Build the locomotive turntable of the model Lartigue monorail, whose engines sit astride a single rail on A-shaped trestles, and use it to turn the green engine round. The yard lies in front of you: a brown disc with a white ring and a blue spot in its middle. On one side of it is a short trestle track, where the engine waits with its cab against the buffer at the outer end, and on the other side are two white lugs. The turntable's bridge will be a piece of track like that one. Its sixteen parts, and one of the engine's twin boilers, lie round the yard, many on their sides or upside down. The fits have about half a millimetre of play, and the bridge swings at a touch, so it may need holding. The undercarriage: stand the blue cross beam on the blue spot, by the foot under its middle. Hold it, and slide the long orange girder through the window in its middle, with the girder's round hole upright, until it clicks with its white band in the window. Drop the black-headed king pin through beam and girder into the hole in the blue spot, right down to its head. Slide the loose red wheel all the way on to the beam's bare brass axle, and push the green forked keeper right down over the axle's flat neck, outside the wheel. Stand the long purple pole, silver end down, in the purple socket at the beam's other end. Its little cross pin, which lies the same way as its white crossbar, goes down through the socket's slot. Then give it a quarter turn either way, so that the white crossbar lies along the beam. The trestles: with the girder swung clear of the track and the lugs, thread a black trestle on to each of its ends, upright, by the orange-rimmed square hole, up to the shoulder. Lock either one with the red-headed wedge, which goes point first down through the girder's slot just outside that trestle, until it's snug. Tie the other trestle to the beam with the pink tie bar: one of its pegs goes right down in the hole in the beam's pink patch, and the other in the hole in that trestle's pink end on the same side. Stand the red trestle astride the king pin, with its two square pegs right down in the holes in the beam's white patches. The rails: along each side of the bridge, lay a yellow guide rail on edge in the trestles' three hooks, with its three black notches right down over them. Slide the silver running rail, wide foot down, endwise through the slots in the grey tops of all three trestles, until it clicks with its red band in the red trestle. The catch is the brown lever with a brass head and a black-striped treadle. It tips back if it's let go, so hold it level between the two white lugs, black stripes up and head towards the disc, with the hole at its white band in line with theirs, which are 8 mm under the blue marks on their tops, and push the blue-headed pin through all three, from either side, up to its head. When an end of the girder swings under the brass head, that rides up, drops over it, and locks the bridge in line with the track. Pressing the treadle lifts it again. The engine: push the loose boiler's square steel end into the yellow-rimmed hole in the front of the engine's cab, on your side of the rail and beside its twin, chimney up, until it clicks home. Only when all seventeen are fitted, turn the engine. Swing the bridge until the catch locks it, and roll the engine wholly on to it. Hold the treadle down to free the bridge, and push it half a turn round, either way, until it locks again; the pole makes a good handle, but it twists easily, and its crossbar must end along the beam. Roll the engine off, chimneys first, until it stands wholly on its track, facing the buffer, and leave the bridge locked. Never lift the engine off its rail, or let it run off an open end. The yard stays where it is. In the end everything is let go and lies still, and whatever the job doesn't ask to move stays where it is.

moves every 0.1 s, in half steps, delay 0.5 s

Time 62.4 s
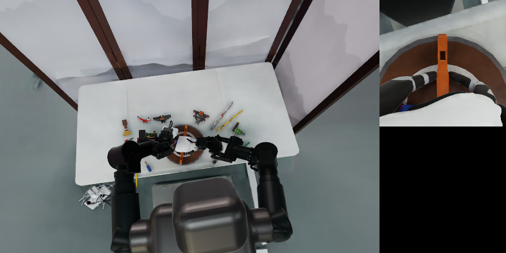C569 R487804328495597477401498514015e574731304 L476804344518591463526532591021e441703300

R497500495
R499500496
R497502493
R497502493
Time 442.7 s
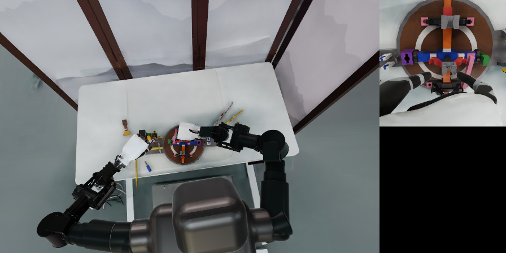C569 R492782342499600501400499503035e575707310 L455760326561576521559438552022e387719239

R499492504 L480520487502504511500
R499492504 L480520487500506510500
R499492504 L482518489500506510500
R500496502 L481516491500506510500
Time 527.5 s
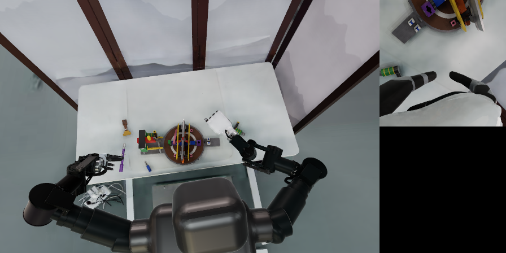C569 R523758352483593534421467551017e610726288 L418775316575554538434566536010e396675257

R501508496 L515482496498488473495e496502485
L511484498501490480495e499496492
L512484500503492480495
L520480501502492474495
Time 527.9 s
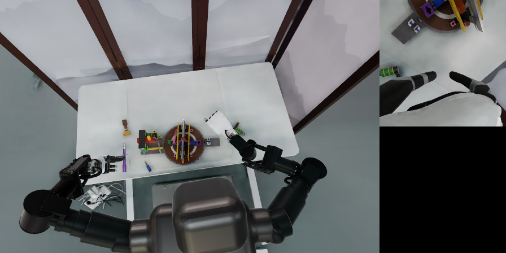C569 R523758352483592534421466551017e609726288 L422770315580541544444576533010e394675252

L512488498499492480495
L513490496499492480495
L519486497500490474495
Re496512497 L513490496500492478495e501498504
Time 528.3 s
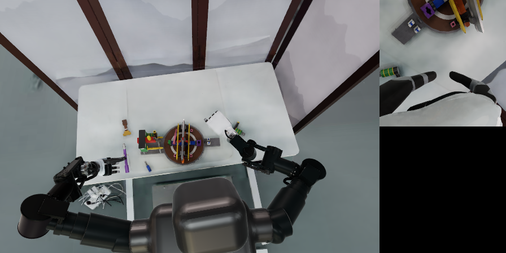C569 R522759352483593534421467551017e609728287 L424767314582527550455585528010e393676249

Re494514497 L513492496500494478495e504496511
R499506496 L520486501502494476495
L514494498499494480495
L515496496499494480495
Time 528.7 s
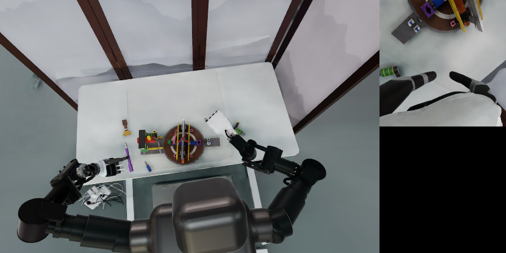C569 R523758352483593534421466551017e609728287 L429764314583512554469591527010e392678247

L521494497500492476495
L517496497500494478495
L519498495498496477495e504506525
L521498497498494475495e505508529
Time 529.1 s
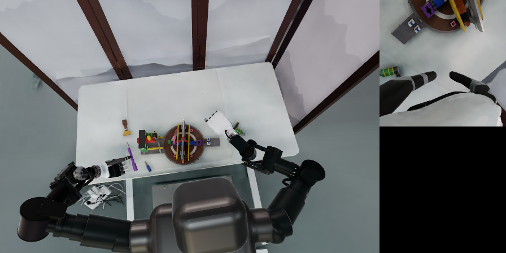C569 R523759352483593534421467551017e609729286 L432761314581497559484595526010e391679248

L519500497497496479495
L519500497497496479495
L523498498498496475495
Re494512497 L521502497497496479495
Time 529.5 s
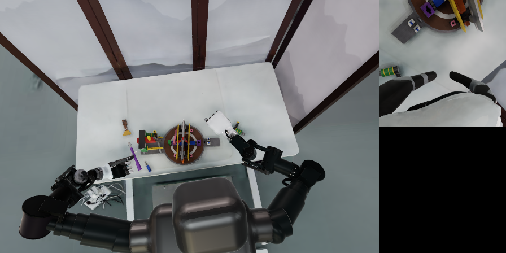C569 R523758352483593534421466551017e609729286 L437758314577483562499596527010e391681250

Re494512497 L521504497495496479495
R498506498 L524500500498496475495
L523504496498498477495
R500496502 L523506498496498477495
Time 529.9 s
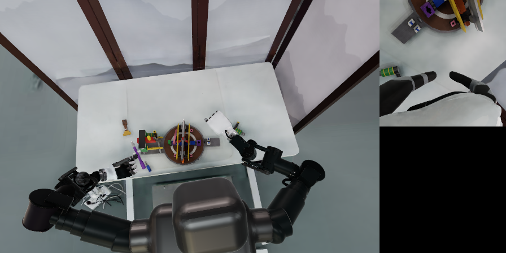C569 R523758352483593534421467551017e609730286 L441756315570470565515595528010e391683255

R500496502 L526504500496498475495
L527506498496498477495e493540505
L527508498495498479495e492544499
L519512497494496477495
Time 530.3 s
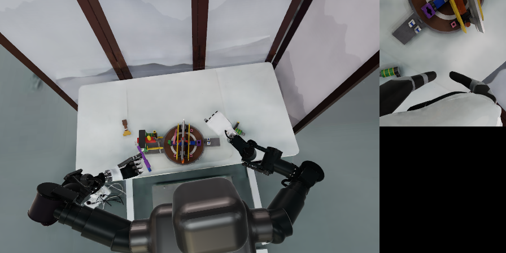C569 R523759351483593533421467551017e609731286 L446754315562458567531591528010e392688260

L524508500494498477495
L528508501493500479495
L528506503494498477495e496548497
L530506503494498477495e495554491
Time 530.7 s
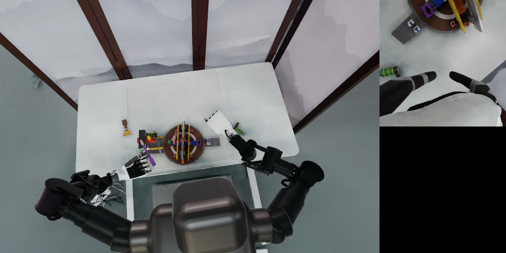C569 R522758352483592534421466551017e608731286 L452753316552449568546584528010e392695264

L513516494492498487495
L517512497494500487495
L523504506495498481495
L530506505494500477495e503552494
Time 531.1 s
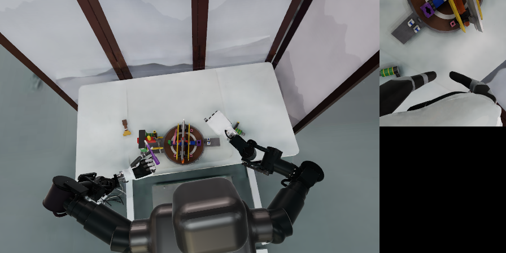C569 R522758352483593534421466551018e608731286 L457753318541442570559576527010e393702267

Re496510497 L520506499496500485495e497544481
Re496510497 L513518496492498489495
R498506498 L519512505491498482495
L529508507491500478495
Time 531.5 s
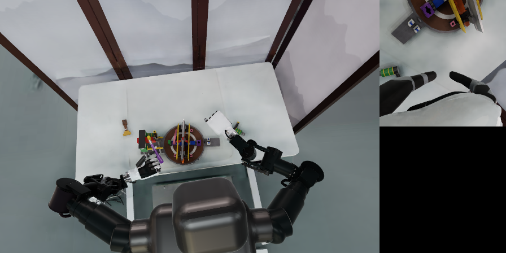C569 R522758352483593534421466551018e608731286 L461754319533440573568569526010e393710266

L524506502494500485495e507544485
L524508502494500485495e504546478
L517518505488496484495
L528514504489498482495
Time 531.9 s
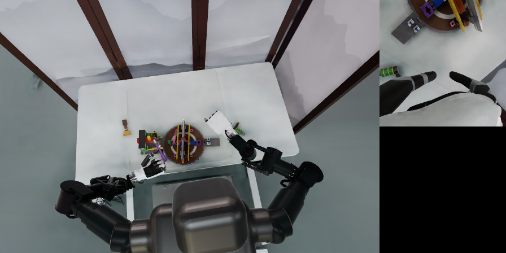C569 R522758352483593534421467551018e608732285 L465754320524439576576560524010e394718265

L524508504492498485495
L524508504492500485495e513544480
L525508508491500482495e515552470
L524520504487498482495
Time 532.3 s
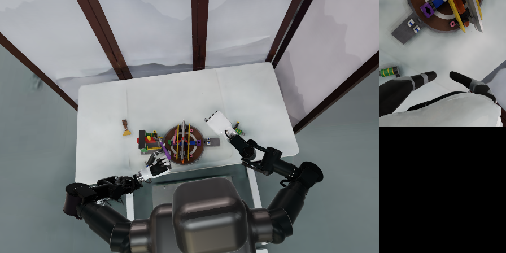C569 R522758352482592534421466551018e608732285 L470755322516440578583551523010e396726264

L522518500488498484495
L524516502488498486495e521530495
L525512506488498486495
L527510510488498484495
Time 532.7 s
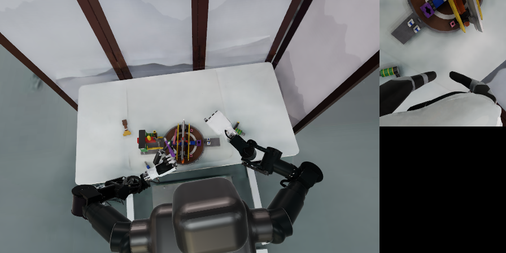C569 R522758352483593534421466551018e608732285 L475755324508443582588542521010e399734263

L525510510488498486495
L525512508486498488495
L525512510486496486495
L525510510488496486495e529534486
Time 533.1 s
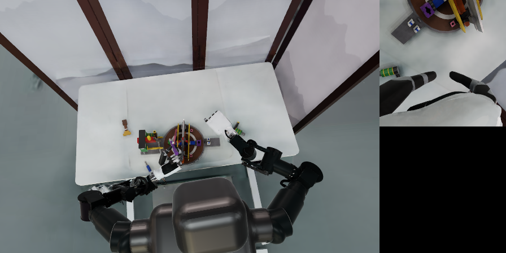C569 R522758352483593534421466551018e608732285 L479758325500449586592534519010e403742259

L525512508488498488495e527532482
L523518506486496488495
L523516508484496487495
L525514510486496488495
